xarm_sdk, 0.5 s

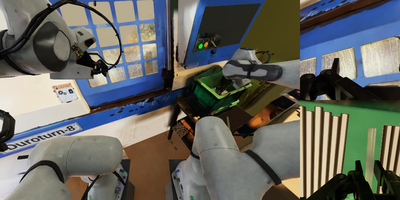R 506 -530 123, 0 -1 -100, -50 86 -1, 24. L 349 262 399, 46 -2 -89, 0 100 -2, 88. Camera -107 -4 700, 69 0 -72, 0 -100 0
right.set_servo_cartesian([506.1, -530.4, 123.3, -179.6, -0.2, -149.8])
right.set_gripper_position(231)
left.set_servo_cartesian([349.2, 262.4, 398.8, -178.6, 27.7, -179.3])
left.set_gripper_position(850)

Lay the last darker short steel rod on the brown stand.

right.set_servo_cartesian([510.3, -528.5, 104.8, -180.0, 0.0, -150.2])
right.set_gripper_position(228)
